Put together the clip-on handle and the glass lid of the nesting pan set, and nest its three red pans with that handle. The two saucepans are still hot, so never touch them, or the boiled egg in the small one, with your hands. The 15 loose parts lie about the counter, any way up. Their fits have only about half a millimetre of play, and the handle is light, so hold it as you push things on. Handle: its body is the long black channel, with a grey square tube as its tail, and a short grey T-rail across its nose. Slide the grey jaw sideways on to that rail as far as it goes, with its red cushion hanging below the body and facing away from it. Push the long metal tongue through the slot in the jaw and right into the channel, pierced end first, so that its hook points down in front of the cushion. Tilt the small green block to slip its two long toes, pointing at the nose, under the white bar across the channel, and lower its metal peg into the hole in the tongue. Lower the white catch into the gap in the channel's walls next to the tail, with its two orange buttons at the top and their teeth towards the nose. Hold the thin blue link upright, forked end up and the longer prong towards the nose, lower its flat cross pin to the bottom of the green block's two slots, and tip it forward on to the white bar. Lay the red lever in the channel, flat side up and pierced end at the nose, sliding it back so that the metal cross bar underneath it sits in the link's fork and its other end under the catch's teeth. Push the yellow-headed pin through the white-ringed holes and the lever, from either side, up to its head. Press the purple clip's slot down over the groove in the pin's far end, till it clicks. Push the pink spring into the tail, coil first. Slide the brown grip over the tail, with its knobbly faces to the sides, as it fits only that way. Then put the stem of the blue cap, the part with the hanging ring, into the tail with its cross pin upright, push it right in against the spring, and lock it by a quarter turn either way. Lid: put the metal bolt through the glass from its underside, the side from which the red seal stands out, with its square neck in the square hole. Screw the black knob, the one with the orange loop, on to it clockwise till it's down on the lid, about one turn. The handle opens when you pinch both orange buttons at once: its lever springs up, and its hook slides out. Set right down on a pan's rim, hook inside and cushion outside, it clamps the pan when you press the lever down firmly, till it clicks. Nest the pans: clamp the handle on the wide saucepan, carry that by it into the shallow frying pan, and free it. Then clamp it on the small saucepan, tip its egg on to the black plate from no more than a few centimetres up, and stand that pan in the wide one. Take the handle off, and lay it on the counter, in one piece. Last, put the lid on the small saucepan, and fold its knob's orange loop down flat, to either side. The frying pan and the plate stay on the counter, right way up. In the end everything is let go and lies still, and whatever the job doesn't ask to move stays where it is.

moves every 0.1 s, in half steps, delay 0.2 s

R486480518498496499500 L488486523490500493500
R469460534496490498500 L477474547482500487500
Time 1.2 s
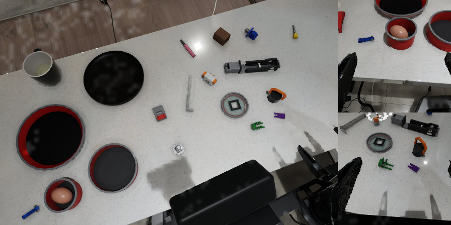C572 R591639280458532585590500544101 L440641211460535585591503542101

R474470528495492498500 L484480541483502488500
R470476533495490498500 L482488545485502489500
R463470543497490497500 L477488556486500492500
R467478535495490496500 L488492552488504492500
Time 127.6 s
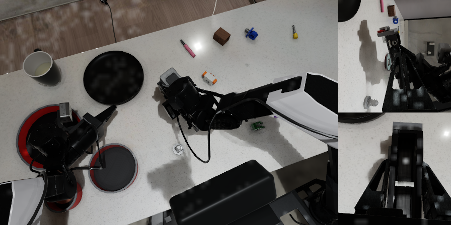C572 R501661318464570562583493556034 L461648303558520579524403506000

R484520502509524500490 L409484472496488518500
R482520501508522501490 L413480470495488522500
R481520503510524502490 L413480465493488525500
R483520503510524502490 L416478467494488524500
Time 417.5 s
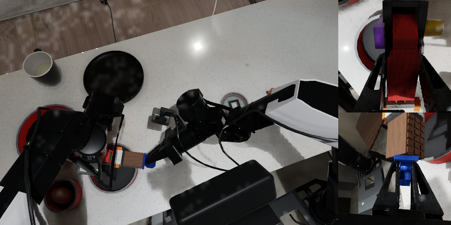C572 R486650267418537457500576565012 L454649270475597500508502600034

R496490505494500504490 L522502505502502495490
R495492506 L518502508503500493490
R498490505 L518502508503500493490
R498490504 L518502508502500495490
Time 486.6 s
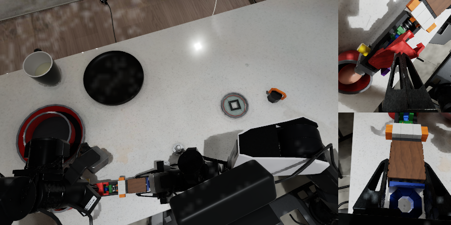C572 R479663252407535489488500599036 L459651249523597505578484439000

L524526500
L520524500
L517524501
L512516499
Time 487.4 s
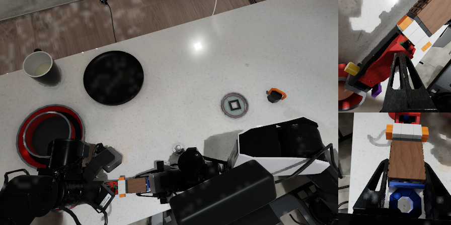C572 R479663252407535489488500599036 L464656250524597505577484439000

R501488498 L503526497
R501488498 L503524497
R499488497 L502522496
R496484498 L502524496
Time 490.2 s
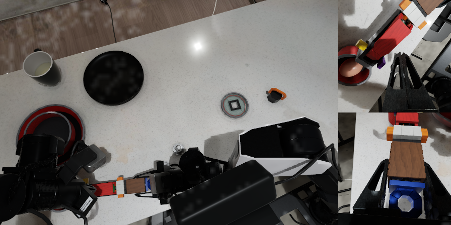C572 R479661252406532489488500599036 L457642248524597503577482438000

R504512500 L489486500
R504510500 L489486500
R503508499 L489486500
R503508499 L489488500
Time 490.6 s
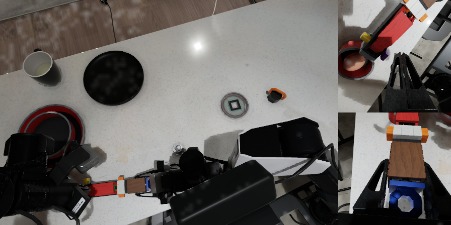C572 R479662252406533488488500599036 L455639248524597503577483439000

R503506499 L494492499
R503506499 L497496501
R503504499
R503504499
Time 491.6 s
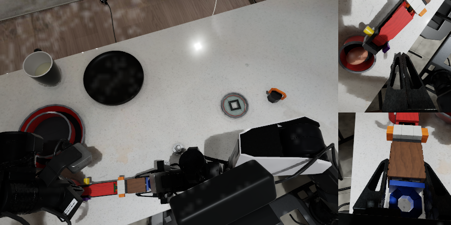C572 R479661252407534488488500599036 L453634248524597503577483439000

R495450498499500508490 L502434505522502501500
R494456499500500509490 L501444503521500503500
R492442499500500511490 L500436500523500502500
R492430499500500511490 L500428500526500501500
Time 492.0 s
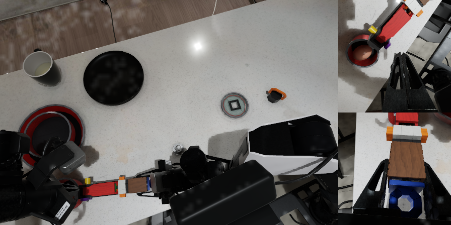C572 R480658252407535489488500599036 L454624248524596513577489437000

R491412500499502513490 L501448503519500502500
R489402500498502514490 L500476500508500501500
R494410528499508517490
R501426555499516517490
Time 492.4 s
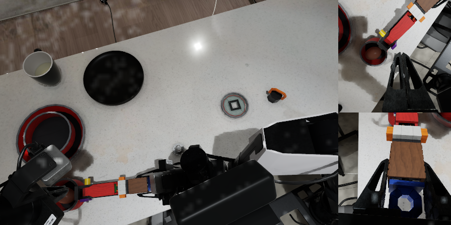C572 R481653252408538489488500599036 L454614248524594524577497436000

R509450577501522513490
R514466585501526512490
R513470578501524513490
R511468577500522515490
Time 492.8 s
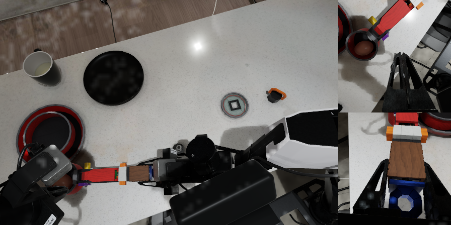C572 R484648263407537499499500600036 L454615248524594523577497436000

R513466578500522515490
R514466576501522513490
R513466578502524514490
R514468581502524514490
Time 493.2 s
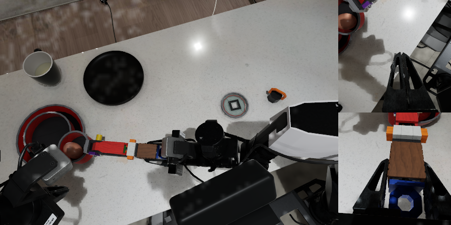C572 R488649276408537512513500599036 L454615248524594523577496436000

R514468576502522514490
R513468578503522512490
R513468583505524513490
R510466581504524515490
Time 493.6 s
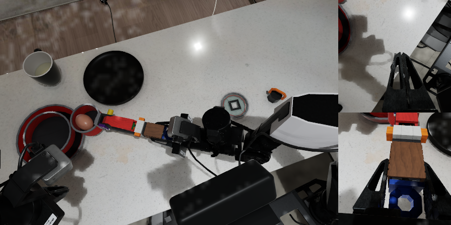C572 R492651289410537524526500597036 L454615248524594523577496436000

R506468570504520515490
R503472556504516515490
R502476545505512513490
R500474539505510513490
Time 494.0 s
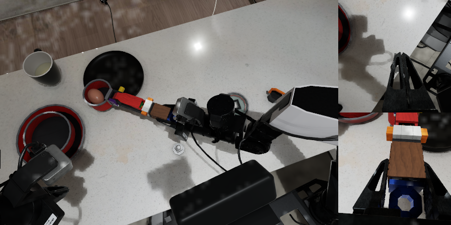C572 R495652301414536536538499592036 L454615248524594523577496436000

R496476524505506513490
R493478515505504513490
R492482507503502512490
R493486506504500511490
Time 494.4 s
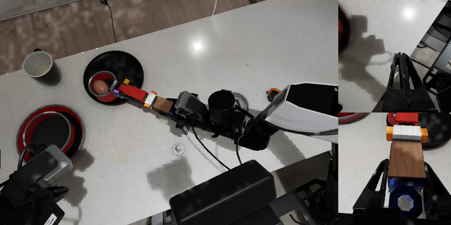C572 R496654305415535540542499591036 L454615248524594523577496436000

R493486506504500511490
R493490501502500510490
R495488502502500510490
R495486502503500508490
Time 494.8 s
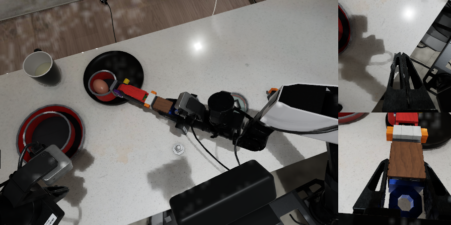C572 R496655305415534540542499591036 L454615248524594523577496436000

R495482502501500507490
R496480500501500507490
R495480502501500507490
R495480502501500507490
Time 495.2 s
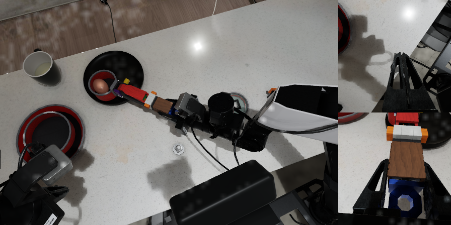C572 R496655305415533540542499591036 L454615248524594523577496436000

R495482502501500507490
R495484502502500505490
R497484503502500505490
R497486503
R497488503
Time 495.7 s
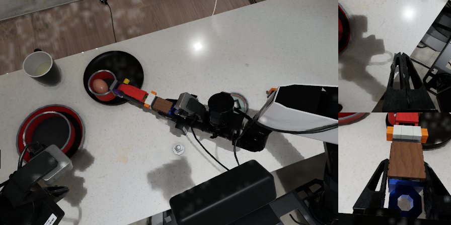C572 R496655305414533540542500591036 L454615248524594523577496436000

R497494501
hold
hold
hold
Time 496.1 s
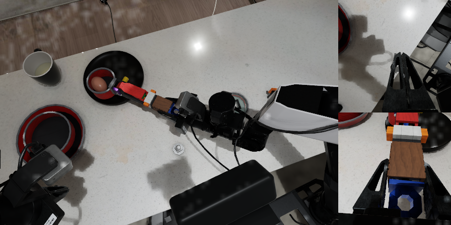C572 R495654306414531540542500591036 L454615248524594523577496436000

hold
R505486502486500502490
R513472506470500504490
R520460509465500504490
R522454514464502506490
R519462515465502504490
R517470516466502502490
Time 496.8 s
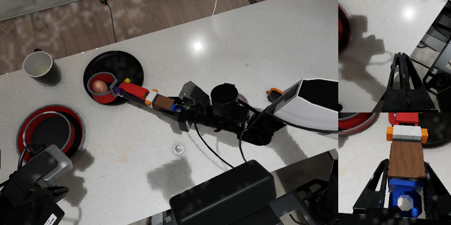C572 R498649305413537531542524588036 L454615248524594523577496436000

R512476523463502503490
R507478527463500503490
R507478529464500501490
R507480529464502501490
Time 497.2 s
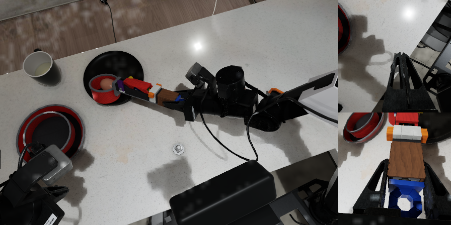C572 R499644308411541521541548578036 L454615248524594523577496436000

R506488531463502503490
R504496535463500503490
R507504538462500501490
R507510538461502498490
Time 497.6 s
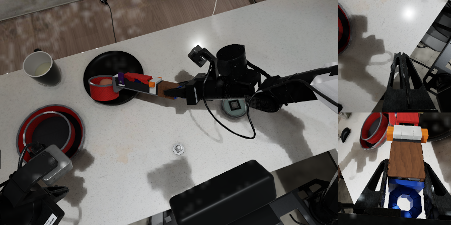C572 R500640313410542510538568562036 L454615248524594523577496436000

R507510538461502498490
R507510538462500501490
R506512540460500502490
R508518541461500500490
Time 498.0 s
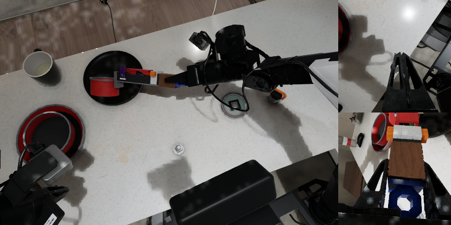C572 R500639319409542499537583542036 L454615248524594523577496436000

R509522539463500499490
R508522536463500499490
R507524534465500500490
R506524531470500499490
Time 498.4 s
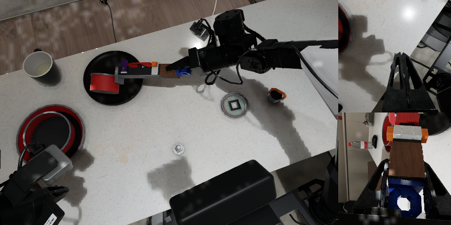C572 R501640327408538489536591520036 L454615248524594523577496436000

R507526527471500500490
R508526526470500499490
R508522521474498499490
R508520517480498500490
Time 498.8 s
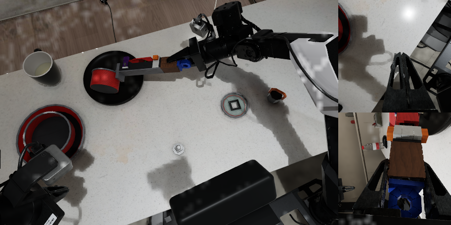C572 R501643332407533483534594502036 L454615248524594523577496436000

R505516513481500498490
R506514511481500498490
R506514511480498500490
R508514510480498500490
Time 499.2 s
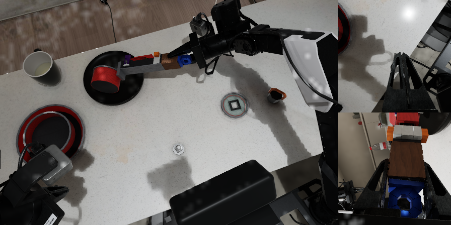C572 R501644336407531480533594492036 L454615248524594523577496436000

R508516512481500498490
R508516512481500498490
R506514511480498500490
R507516510480498500490
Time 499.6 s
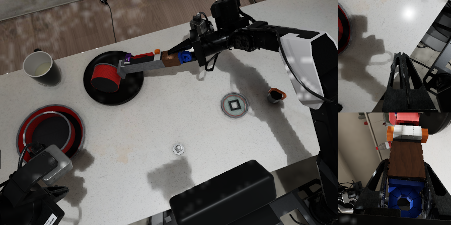C572 R502645339407528477532593483036 L454615248524594523577496436000

R506516505486500498490
R508516506481500498490
R507512508471498500490
R507514508478500499490
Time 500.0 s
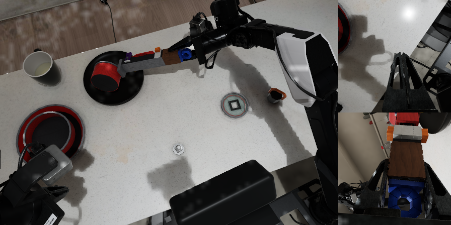C572 R502645340407524474531592474036 L454615248524594523577496436000

R507520508479500497490
R506516505477500498490
R506516501483500499490
R507516499492500499490
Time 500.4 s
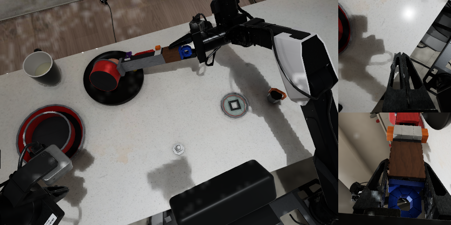C572 R502645342406519471530588462036 L454615248524594523577496436000

R506514496493498497490
R506510496493498497490
R505512498495500498490
R506512496495500498490
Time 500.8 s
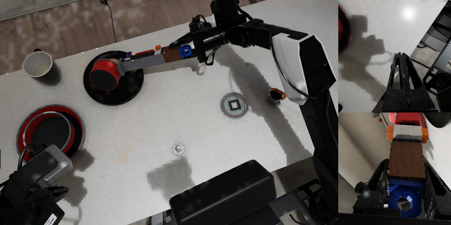C572 R502645342406519471530587461036 L454615248524594523577496436000

R505510498
R503504499
hold
hold
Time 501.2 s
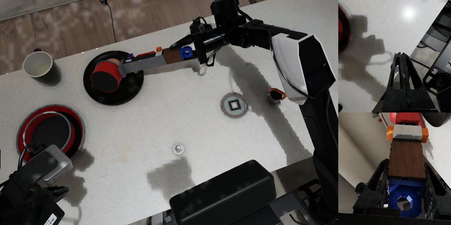C572 R503647342406519471531586459036 L454615248524594523577496436000

hold
R498486486514500498490 L499504506496484498540
R496472474530498496490 L498506510493470497540
R495456467537498497490 L498508514492466499540
R491446465538498499490 L498508514492466499538
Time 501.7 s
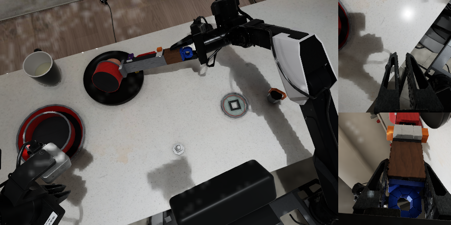C572 R503647341407524473532589468036 L453615249522595523584494445029

R493452462538500498490 L500506515493466497525
R494458460540500498490 L500506515493466497511
R492460455540498498490 L498506514495466498500
R493460453540498498490 L498506514495464498500
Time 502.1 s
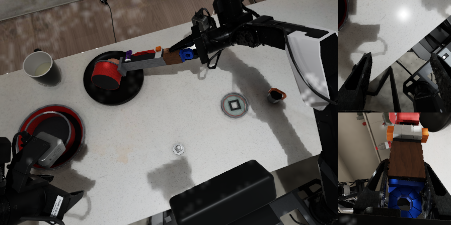C572 R503639335408532480535594492036 L453617251518596522595489469067

R495462454538498498490 L498506514495464498500
R495462454538498498490 L500506515495466498500
R493472457540498498490 L500506515495466498500
R493480457540498498490 L498506514495464498500
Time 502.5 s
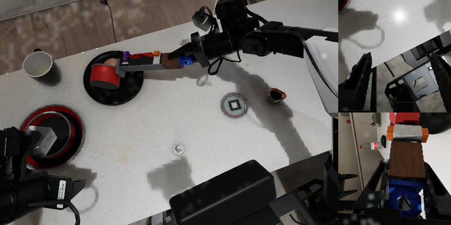C572 R502634328409540489538591517036 L452618254514597522599487496067

R495488458540500498490 L498506514496464498500
R495488458538500498490 L499506513496466498500
R495486458540498498490 L499506513497466497500
R494484460539498500490 L498506514497464497500
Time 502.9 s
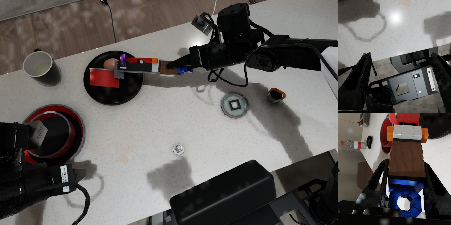C572 R501633321410544500540582541036 L451619256509597521597486522067

R493486462539500500490 L498508514499464497500
R494488460540500498490 L500508515499464497500
R492494464540498498490 L499506513499464497500
R492498470539498500490 L499508513496466498500
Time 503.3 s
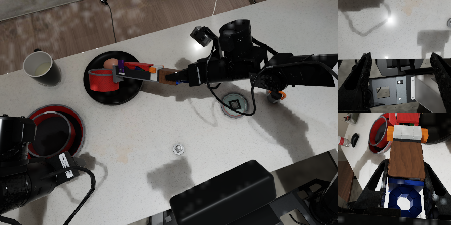C572 R501632315412545511542567562036 L451620259506597522587484547067

R490510478538500499490 L498508514499466497500
R489520480538500498490 L500506515499464497500
R487524481538500498490 L498506514499464497500
R486526483538500498490 L499508513499464497500
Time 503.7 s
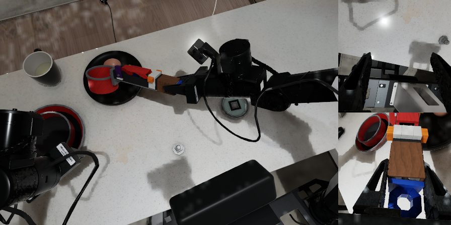C572 R499634311412543522542546578036 L450622261502598522571484569067

R486526483538500498490 L499508513501464498500
R486526483538500498490 L499506513501464498500
R487526481538500498490 L498506514501464498500
R489526482536500499490 L498508514501466498500
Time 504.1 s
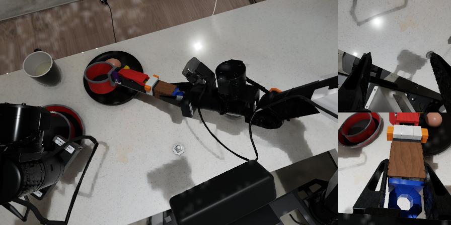C572 R497639308413537533542519589036 L449623263497598522547482587067

R477524472531500499490 L500504509501480498500
R466520463527500499490 L501502503
R450510449514498502490
R443502441505498504490
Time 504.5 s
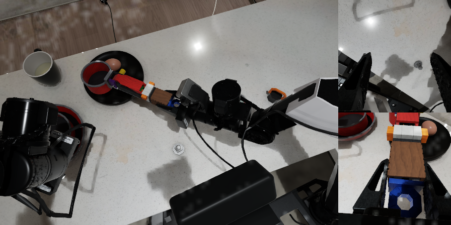C572 R493643304414531539542501591036 L449624265495598521536482592067

R438494443
R438488443502498505490
R440492442502496505490
R443496441
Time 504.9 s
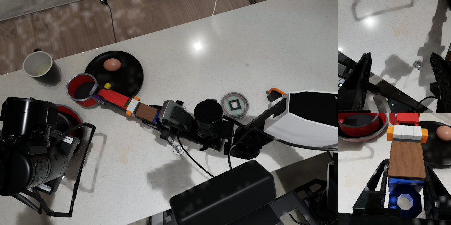C572 R483644294412530538540500592036 L449624265495598521536482592067

R442498443501498503490
R440496442503498503490
R440496442502498505490
R445496442
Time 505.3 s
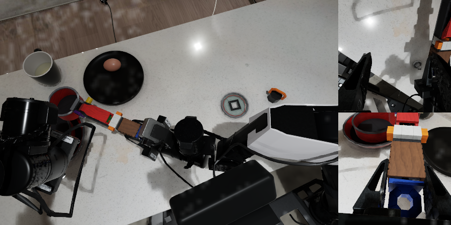C572 R472644284411529536538499593036 L449624265495598522536482592067

R452496450501498503490
R460494458
R467494470
R474494475500500504490
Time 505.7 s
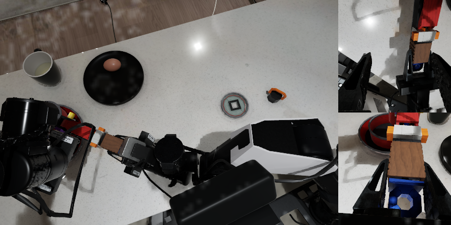C572 R463645275410528534535499594036 L449624265495598522536482592067

R484494482
R490498489
R493502492
R493504492
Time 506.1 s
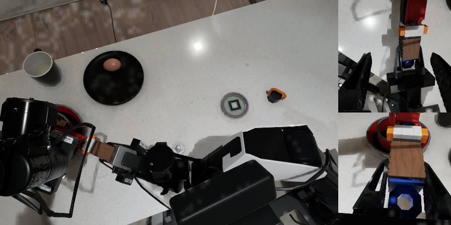C572 R460646271410528533534500594036 L449624265495598522536482592067

R493504492
R492502494
R492502494
R494498495
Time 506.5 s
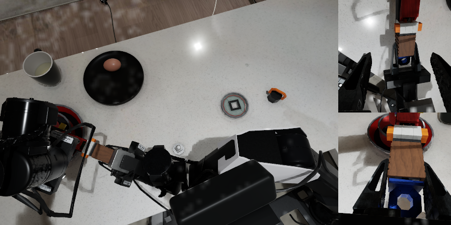C572 R459649270410528533535499594036 L449624265495598522536482592067

R497492497
R499488497
R498486499
R498486499
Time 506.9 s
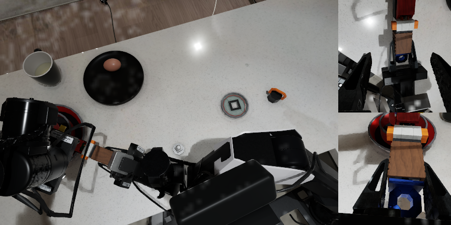C572 R458650270410529533535499594036 L449624265495598522536482592067

R498486499
R498488499
R500492500
R499496502
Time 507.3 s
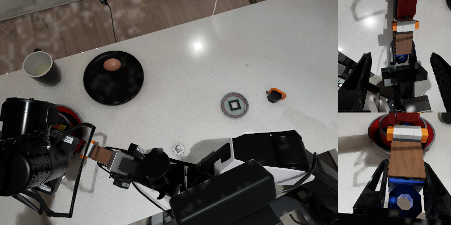C572 R458649269410527534535500594036 L449624265495598522536482592067

hold
hold
hold
R502516501
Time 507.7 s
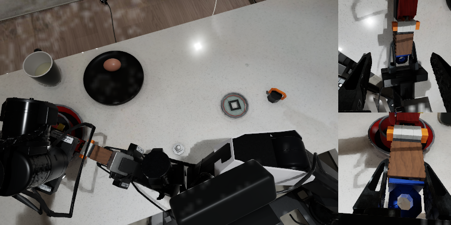C572 R458649270410527534536500593036 L449624265495598522536482592067

R503532503
R504548502 L499514506496500500500
R504558502501498494490 L499528513491500500500
R505556504501498494490 L499540517487502499500
R503550503 L499546517486500498500
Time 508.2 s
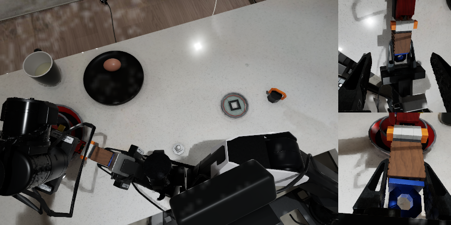C572 R458653269410526534536500593036 L449625266495598520536483592067

R503538503 L497546516486500498500
R503530503498500495490 L499546517485500500500
R503518503 L499530513491500500500
R501514503 L500528511492500499500
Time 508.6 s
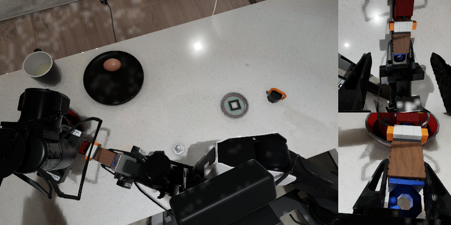C572 R458659270410527534536500593036 L449634269496599511536491593067

R500516504500502496490 L498524510492500499500
R500518504 L497526512492500499500
R502516505 L499522508494500499500
R503512503 L498516505496500500500
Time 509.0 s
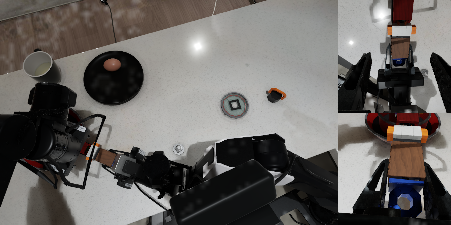C572 R458660270410528534536499593036 L449638271496600507536495593067

R503508503 L499514506496500500500
R502508505 L499516506494500499500
R502508505 L499520506494500499500
R502510505 L498518505494498499500
